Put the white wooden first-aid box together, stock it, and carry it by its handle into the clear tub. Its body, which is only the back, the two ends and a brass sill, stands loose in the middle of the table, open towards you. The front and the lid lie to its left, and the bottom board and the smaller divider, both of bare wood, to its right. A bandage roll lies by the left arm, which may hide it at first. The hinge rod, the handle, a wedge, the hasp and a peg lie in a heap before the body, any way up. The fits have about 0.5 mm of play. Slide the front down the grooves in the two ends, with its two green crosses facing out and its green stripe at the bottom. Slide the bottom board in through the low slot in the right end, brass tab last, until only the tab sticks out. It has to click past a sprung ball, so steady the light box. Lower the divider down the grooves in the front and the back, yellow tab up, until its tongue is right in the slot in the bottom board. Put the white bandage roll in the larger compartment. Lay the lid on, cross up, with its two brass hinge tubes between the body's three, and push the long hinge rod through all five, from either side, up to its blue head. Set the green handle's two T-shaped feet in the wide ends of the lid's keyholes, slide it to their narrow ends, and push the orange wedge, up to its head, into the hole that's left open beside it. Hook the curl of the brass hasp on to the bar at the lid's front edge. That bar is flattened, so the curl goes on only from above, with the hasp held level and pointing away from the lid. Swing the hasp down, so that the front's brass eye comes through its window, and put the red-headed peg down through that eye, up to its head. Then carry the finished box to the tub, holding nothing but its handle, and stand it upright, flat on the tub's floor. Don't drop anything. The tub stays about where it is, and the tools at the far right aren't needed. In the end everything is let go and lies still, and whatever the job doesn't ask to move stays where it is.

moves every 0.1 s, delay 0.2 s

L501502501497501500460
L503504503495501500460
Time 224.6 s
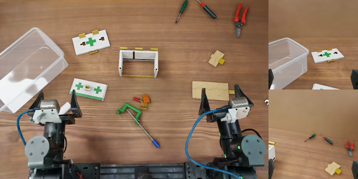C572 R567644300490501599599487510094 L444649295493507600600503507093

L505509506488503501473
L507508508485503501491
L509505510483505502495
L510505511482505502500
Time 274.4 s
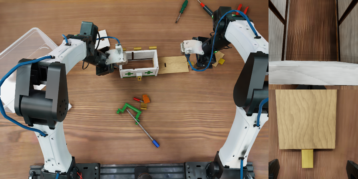C572 R561692341468595500492497600079 L488692334557582506509501400000

R500517493496498499495
R500517493496498499495
R500517493496498499495
R500517493496498499495
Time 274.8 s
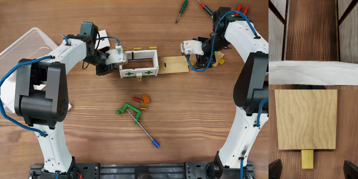C572 R561692341468595500492497600072 L488692334557582506509501400000

R500517493496498499495
R501514494497498500495
R501509496498499500495
R500503499500499500495
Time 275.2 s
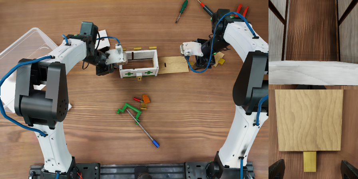C572 R562696340468595497491500600065 L488692334557582506509501400000

R499501500500499500495
R500501500500500500495
R500501501500500500495
R500501501500500500495
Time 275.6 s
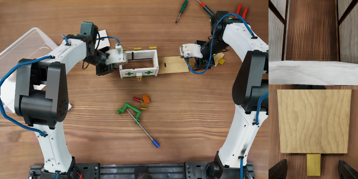C572 R562696339468595496491501600059 L488692334557582506509501400000

R500501501501500500495
R500501501501500500495
R501501501500500500495
R501501501500500500495
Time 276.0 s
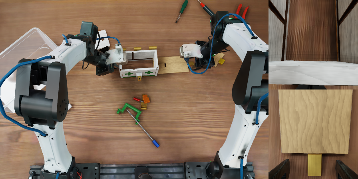C572 R562696339468595496491501600053 L488692334557582506509501400000

R500501501500500500495
R500501501501500500495
R500501502501500500495
R501501501500500500495
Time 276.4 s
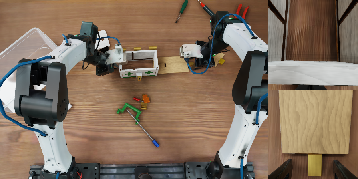C572 R562696339468595496491501600047 L488692334557582506509501400000

R501501501500500500495
R500501501500500499495
R500501501500500499495
R501501502500500500495
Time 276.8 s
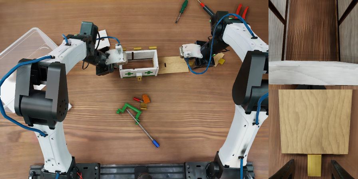C572 R561696339468595496491501600041 L488692334557582506509501400000

R501501502501500500495
R501501502501500499495
R500501502500500499495
R501501501500500499495
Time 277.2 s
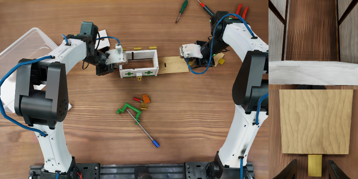C572 R561696339468595496490501600035 L488692334557582506509501400000

R501501501500501499495
R501501501500501499495
R501501501500501499495
R501501500500501499495
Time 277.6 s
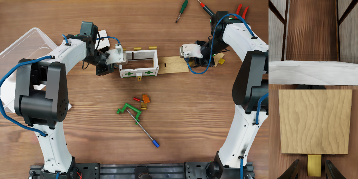C572 R561696339468595496490500600028 L488692334557582506509501400000

R501501500500500500495
R501501499499500500495
R501501499499500500495
R500501500500500500495
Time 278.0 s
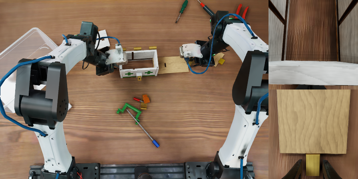C572 R562696339468595497490500600022 L488692334557582506509501400000

R500501501500500500495
R501501501500500500495
R501501500500501500495
R500501500500500500495
